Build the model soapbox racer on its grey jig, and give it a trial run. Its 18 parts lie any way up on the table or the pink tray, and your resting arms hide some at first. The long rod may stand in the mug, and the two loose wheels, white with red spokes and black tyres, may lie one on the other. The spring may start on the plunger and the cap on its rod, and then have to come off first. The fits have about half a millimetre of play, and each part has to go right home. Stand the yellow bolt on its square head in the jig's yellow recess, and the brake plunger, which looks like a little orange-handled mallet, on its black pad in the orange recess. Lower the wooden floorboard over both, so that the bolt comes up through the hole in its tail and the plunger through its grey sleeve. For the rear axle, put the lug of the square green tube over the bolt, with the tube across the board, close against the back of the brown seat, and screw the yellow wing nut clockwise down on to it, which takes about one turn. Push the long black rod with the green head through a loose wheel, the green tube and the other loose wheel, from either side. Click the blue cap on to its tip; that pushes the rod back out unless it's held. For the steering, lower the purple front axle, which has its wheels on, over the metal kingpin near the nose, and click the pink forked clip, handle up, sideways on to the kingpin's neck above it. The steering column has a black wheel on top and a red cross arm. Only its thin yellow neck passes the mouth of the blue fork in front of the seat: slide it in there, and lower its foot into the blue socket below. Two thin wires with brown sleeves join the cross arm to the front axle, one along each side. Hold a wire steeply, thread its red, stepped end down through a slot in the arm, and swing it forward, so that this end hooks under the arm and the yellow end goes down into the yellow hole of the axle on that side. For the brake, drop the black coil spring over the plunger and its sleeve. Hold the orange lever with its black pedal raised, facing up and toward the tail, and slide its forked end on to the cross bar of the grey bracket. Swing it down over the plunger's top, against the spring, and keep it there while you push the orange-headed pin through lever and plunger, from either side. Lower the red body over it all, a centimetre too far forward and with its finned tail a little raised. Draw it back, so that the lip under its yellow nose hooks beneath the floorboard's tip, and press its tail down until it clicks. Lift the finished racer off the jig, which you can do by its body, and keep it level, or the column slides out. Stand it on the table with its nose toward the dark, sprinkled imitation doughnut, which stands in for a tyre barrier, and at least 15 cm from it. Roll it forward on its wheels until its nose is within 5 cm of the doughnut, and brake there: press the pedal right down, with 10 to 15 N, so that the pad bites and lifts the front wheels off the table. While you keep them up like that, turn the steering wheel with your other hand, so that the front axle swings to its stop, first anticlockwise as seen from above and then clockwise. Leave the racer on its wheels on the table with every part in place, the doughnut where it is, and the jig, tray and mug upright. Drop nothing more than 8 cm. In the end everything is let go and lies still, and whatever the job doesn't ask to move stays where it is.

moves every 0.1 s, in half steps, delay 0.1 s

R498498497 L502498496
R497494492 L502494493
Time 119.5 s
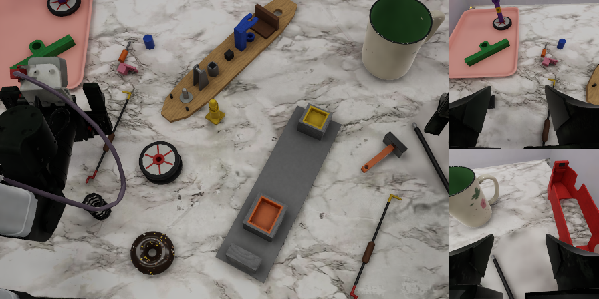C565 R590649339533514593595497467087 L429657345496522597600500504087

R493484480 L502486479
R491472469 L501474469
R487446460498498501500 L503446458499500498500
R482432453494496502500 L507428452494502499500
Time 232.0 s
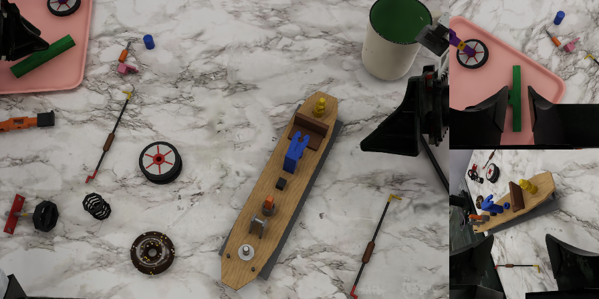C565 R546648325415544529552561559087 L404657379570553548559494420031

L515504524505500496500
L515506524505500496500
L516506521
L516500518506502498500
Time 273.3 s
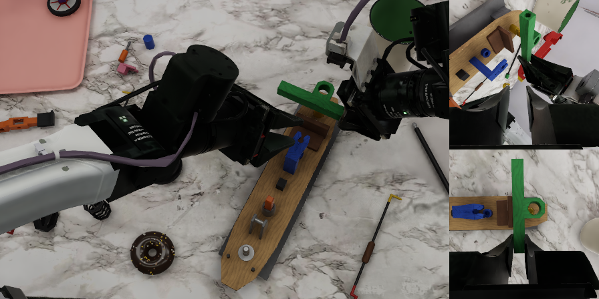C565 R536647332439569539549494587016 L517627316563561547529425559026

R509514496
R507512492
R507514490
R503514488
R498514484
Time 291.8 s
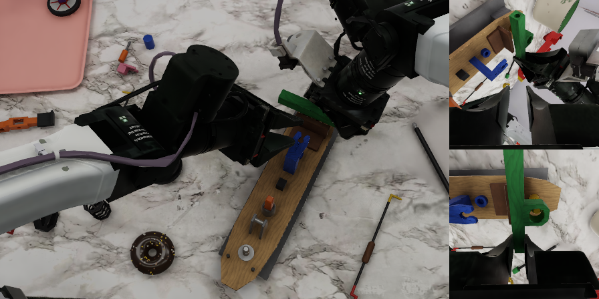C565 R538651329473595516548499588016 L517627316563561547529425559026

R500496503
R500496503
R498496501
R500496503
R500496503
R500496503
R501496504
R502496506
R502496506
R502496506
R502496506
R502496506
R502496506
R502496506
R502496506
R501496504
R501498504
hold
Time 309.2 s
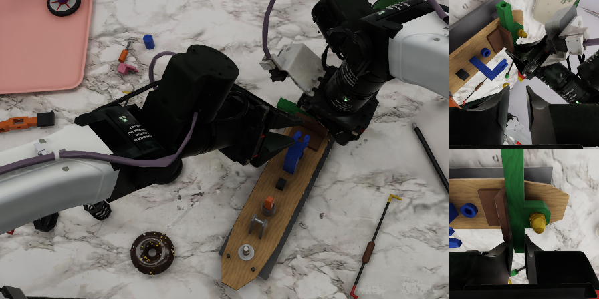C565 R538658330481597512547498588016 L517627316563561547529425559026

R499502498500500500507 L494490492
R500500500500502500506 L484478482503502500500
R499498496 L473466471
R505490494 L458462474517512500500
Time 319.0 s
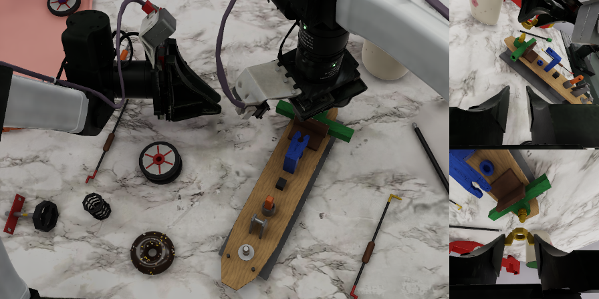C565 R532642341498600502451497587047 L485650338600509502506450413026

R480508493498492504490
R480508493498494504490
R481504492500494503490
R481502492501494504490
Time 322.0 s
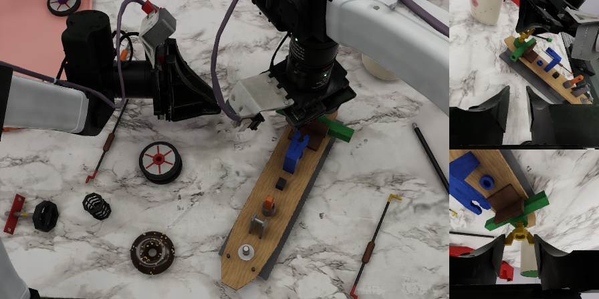C565 R529646340495600501446496584047 L485650338600509502506450413026

R506500501
R506500501
hold
hold
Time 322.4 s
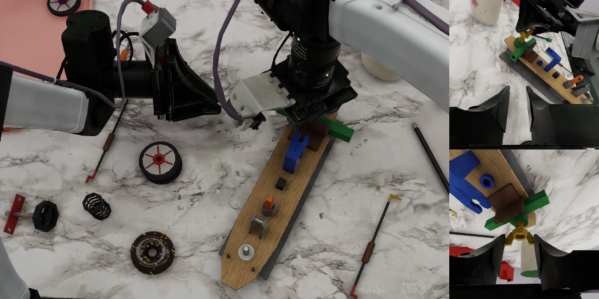C565 R529646340494600502446496584047 L485650338600509502506451413026

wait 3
R499502498
hold
R498504497
R496504498499500498490
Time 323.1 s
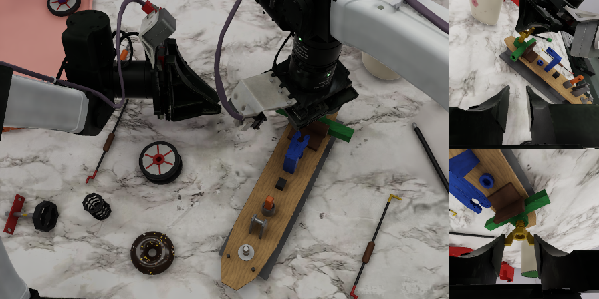C565 R529647340494600501447496584047 L485650338600509502506451413026

R496506498
R497506500497500500490
R497508500
R497510500
R497512500496500498490
R497514500
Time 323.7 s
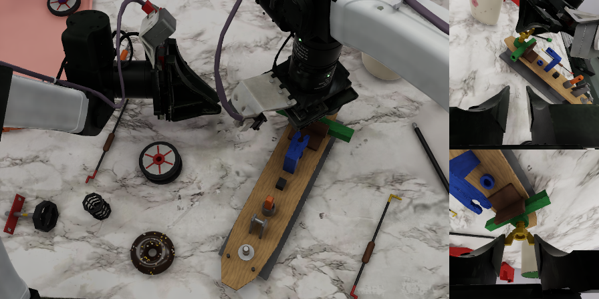C565 R529647340494600501447496584047 L485650338600509502506451413026

R498516501
R497516500495500496490
R497518500495500496490
R497518500495500496490
R498518501495500496490
R498518501495500496490
R498518501495500496490
R498518501495500496490
R498514501
R500508500
hold
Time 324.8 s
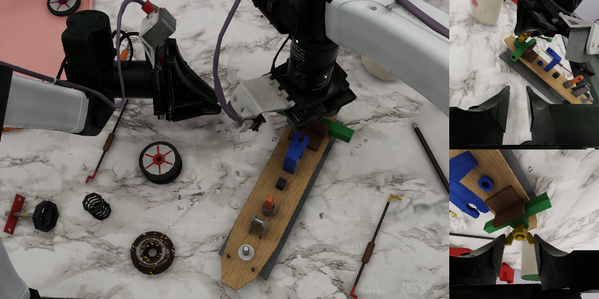C565 R529649340495600499446498584047 L485650338600509502506451413026

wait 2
R501502502500508500490
R502502503501516502490
R501504504502534503490
R499504506502550503490
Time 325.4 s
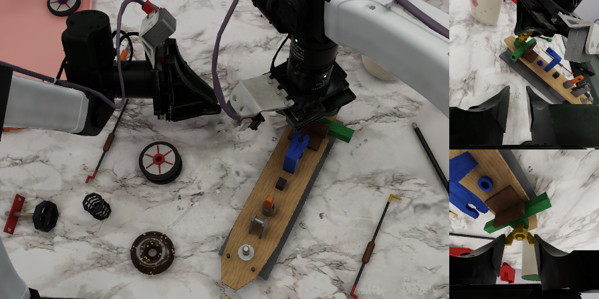C565 R529649340495600499448498586047 L485650338600509502506451413026

R498504507502570503490
R498506507502584503490
R500506507502592503490
R500506507502598503490
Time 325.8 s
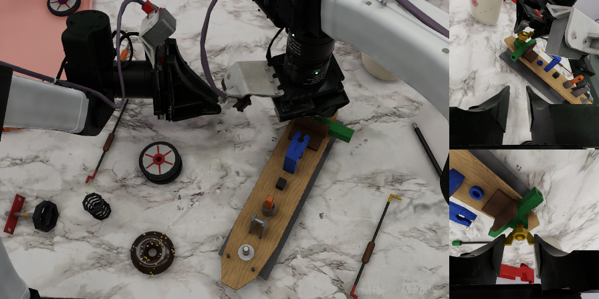C565 R529649340495600502475497597047 L485650338600509502506451413026

R502506509501600502490
R502506509501602502490
R502508509500602500490
R504508509502602499490
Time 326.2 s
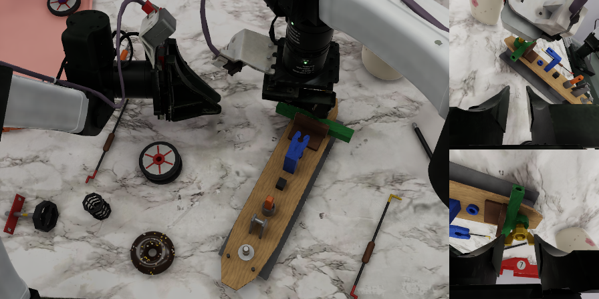C565 R530649340496600504518497598047 L485650338600509502506451413026

R504508509502602499490
R506508508502602499490
R506508508502602499490
R508508507502604499490
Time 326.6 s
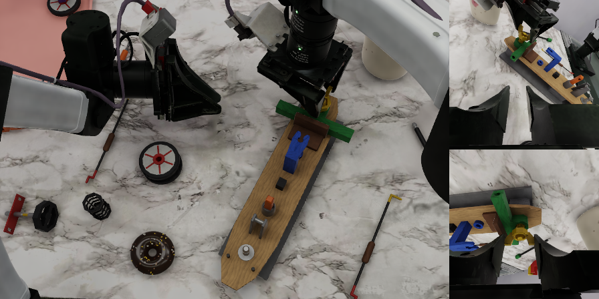C565 R530649341498600505560498580047 L485650338600509502506451413026

R508508507500604497490
R509508506500604497490
R509508506500602497490
R511508504499602496490
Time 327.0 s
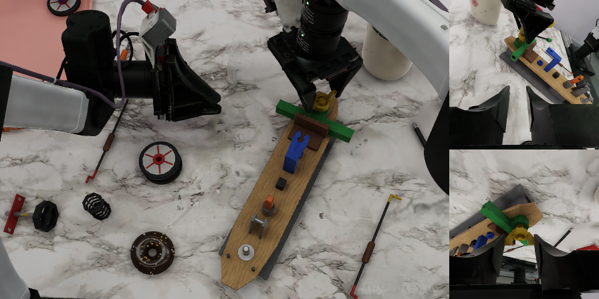C565 R530649341499600505589498545047 L485650338600509502506451413026

R510508503499602496490
R510508500499602496490
R510508500499602496490
R510508497500602497490
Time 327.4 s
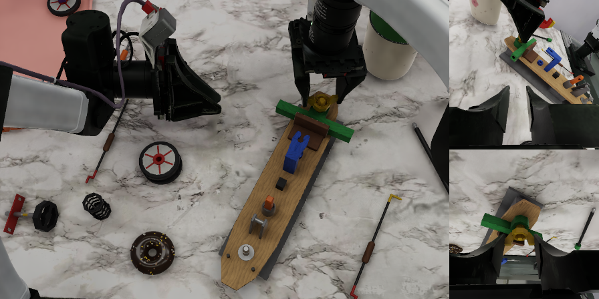C565 R531649341502600503600498501047 L485650338600509502506451413026

R510508497502602496490
R509508496502602496490
R509508496501602494490
R509508496501602494490
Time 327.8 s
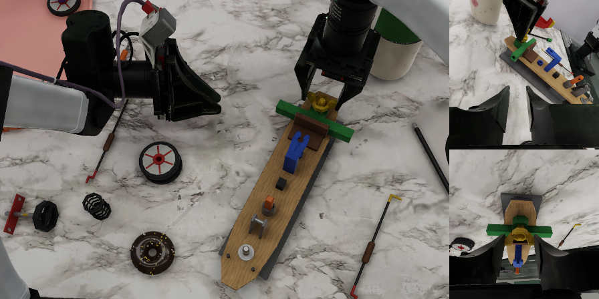C565 R531649340503600500590498457047 L485650338600509502506450413026

R511508494501602494490
R511508494501602494490
R511508494501602494490
R511508494501602494490
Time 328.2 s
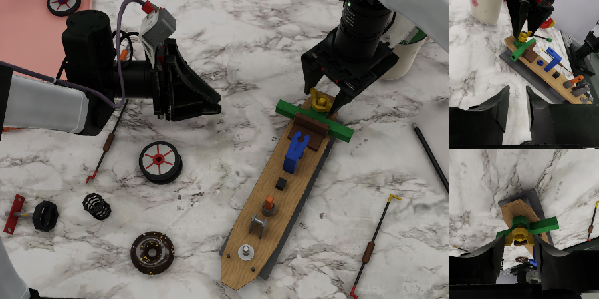C565 R531650340503600498561496421047 L485650338600509502506450413026

R507508492501596494490
R504508492501588494490
R504508492501570494490
R505508494502554496490
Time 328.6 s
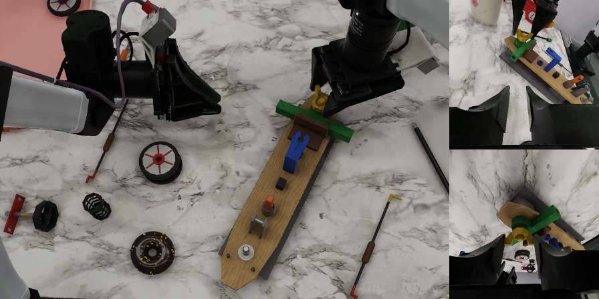C565 R531650340503600495524494403047 L485650338600509502506450413026

R504508495504534495490
R504508495504522495490
R505508496504512495490
R505508496504508495490
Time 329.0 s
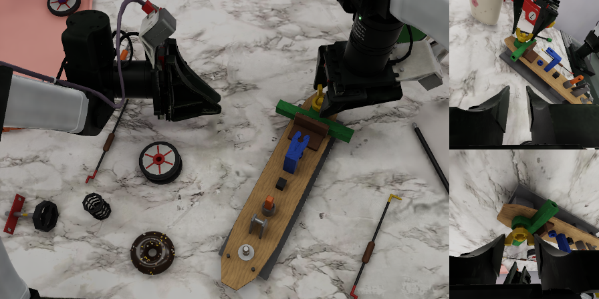C565 R531650340502600494507494400047 L485650338600509502506451413026

R505508496505506494490
R504508495505504494490
R505508496504502495490
R503506498502500493490
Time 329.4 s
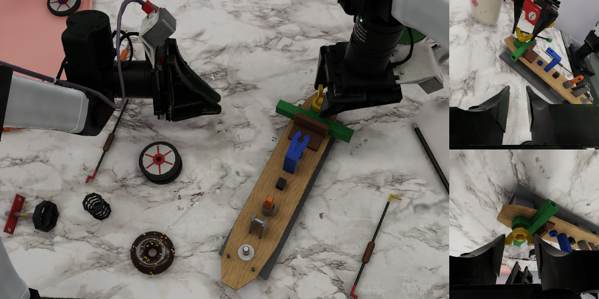C565 R531650340502600495504495400047 L485650338600509502506450413026

R503506498
R503506498
R503506498
R503506498
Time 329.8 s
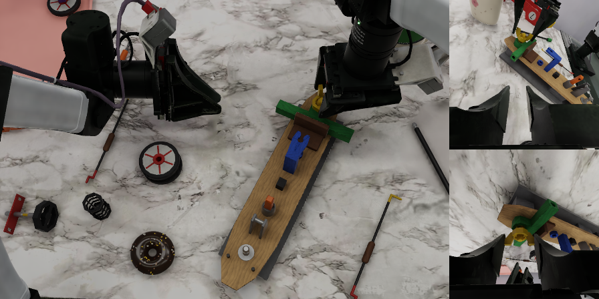C565 R531650340503600496504496400047 L485650338600509502506450413026

R503506498
R503506498
R503504498
R504504499499500498490
R503502500
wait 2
R503502500500500500514
R503502500500500500508
R503502500500500500506
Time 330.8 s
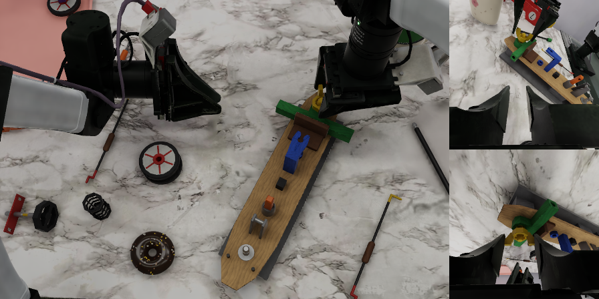C565 R531650340503600496503496400052 L485650338600509502506450413026

R501496502
R500494500
R500494500
R500494500
R500494500
R500494500
R498484501
R498476501
R500458503500496500500
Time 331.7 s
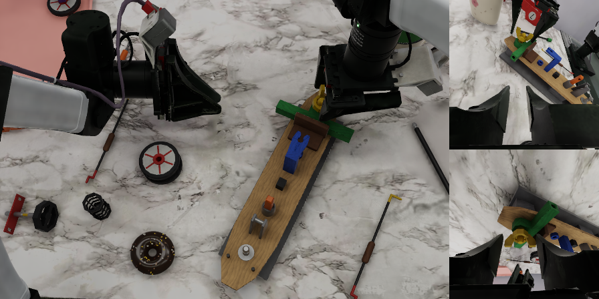C565 R531650340504600496503496400055 L485650338600509502506450413026

R500446503501492502500
R501438502500478500492
R504442495497464500492
R504448495497444500490
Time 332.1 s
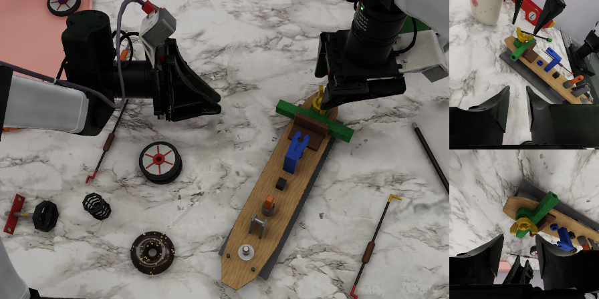C565 R530643341503600499507498400050 L485650338600509502506450413026

R504460492496426498495
R502476489495408496493
R500484487495396496500
R502492489495388496493
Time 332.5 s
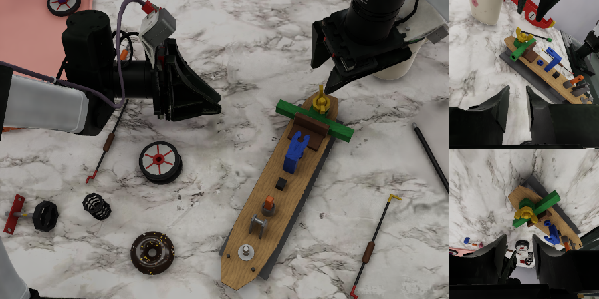C565 R530637342503600501538499408041 L485650338600509502506450413026

R502494489495382496500
R500500490496380498500
R497506490497378500500
R496516488497384500500
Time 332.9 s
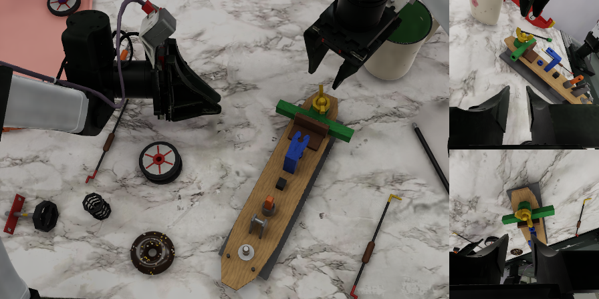C565 R531637342504600501578498438036 L485650338600509502506450413026

R494524492498390501500
R493530498498406501500
R491532502500422503500
R490526507504442505500
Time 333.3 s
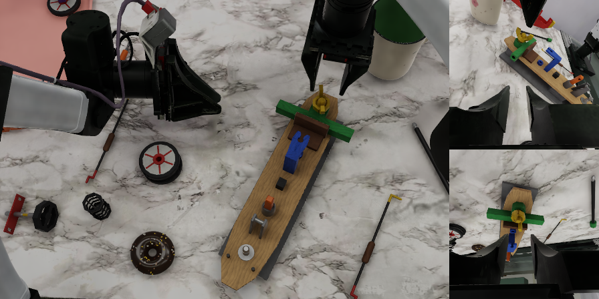C565 R532640340505600500598495481036 L485650338600509502506450413026

R490522510505458506500
R490516507504474505500
R489510506504484505500
R488506504504490505500
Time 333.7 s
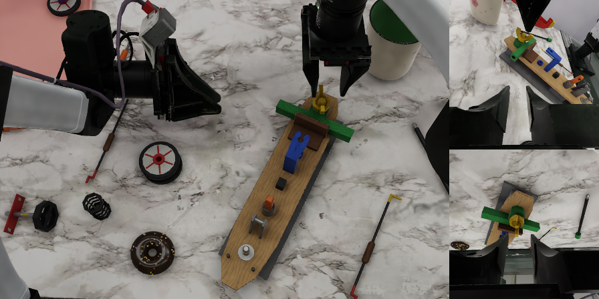C565 R532643341505600501600496499036 L485650338600509502506450413026

R488506504501492504500
R488506501501492504500
R488504501501494504500
R488506501502496503500
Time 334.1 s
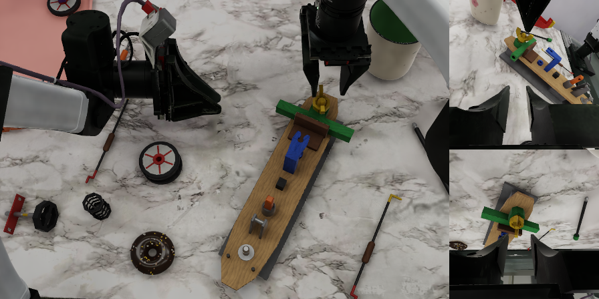C565 R532643341504600502600496502036 L485650338600509502506450413026

R491504502
R496504501
hold
hold
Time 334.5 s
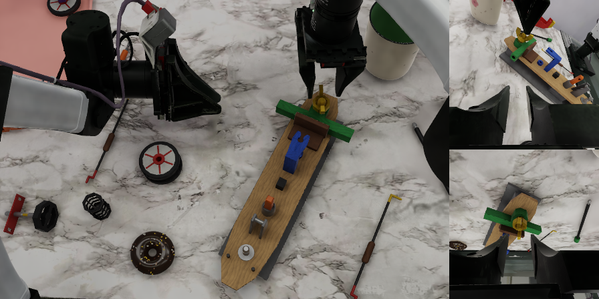C565 R531644341503600502600497503036 L485650338600509502506450413026

hold
R502496499
R502496499
R502496499
R503496500
R503496500
R503496500
R504504502500504500500
R507512502500508500500
R507520502500510500500
R504522505501510502500
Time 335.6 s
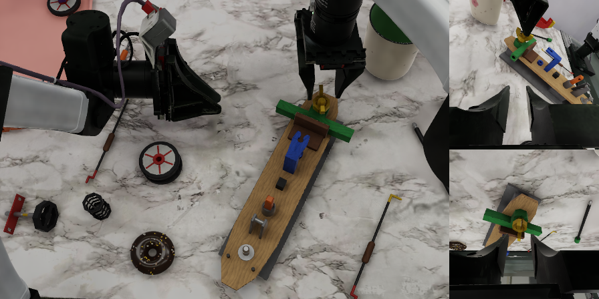C565 R531646341504600501600496503036 L485650338600509502506450413026

R502516509504510502500
R498510511507510502500
R498508511507508502500
R498506511507508502500
